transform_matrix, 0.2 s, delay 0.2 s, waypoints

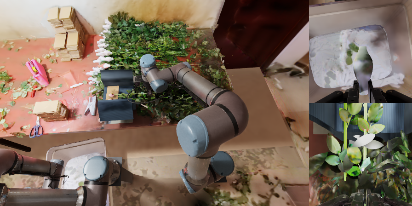R 464 39 905, 0 0 -100, 100 4 0, 6. L -109 689 581, 0 0 -100, -100 -4 0, 18. Camera -102 15 1847, 46 0 -89, -3 -100 -1
right matrix: -0.035 0.999 0.004 0.464 0.999 0.035 -0.004 0.039 -0.004 0.004 -1.000 0.905; gripper: 0.006
left matrix: 0.042 -0.999 0.004 -0.109 -0.999 -0.042 -0.004 0.689 0.004 -0.004 -1.000 0.581; gripper: 0.018

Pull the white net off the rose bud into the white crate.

right gripper: 0.000
left matrix: 0.039 -0.999 0.004 -0.117 -0.999 -0.039 -0.002 0.689 0.002 -0.004 -1.000 0.417; gripper: 0.000
